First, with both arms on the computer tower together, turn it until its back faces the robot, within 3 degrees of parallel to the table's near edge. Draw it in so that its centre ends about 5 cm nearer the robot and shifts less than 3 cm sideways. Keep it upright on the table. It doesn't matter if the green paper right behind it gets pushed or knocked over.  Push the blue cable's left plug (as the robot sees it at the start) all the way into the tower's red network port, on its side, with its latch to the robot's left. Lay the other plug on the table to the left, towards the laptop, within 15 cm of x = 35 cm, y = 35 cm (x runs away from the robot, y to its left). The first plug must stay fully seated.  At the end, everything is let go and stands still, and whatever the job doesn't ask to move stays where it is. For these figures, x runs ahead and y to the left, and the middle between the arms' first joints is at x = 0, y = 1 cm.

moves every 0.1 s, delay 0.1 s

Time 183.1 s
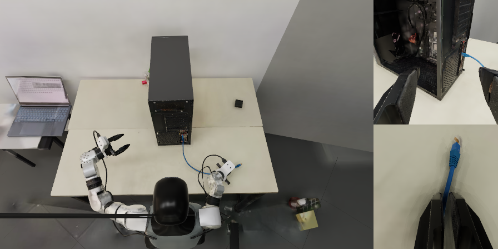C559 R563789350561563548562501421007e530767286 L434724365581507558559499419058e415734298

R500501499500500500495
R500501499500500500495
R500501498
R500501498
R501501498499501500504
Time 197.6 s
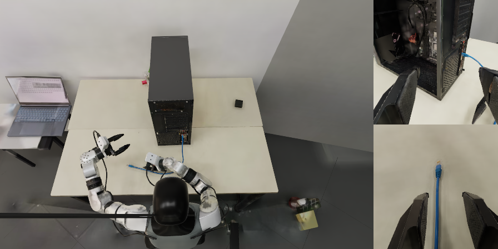C559 R449770351417553520524500597034e523750318 L434724365581507558559499419058e415734298

done
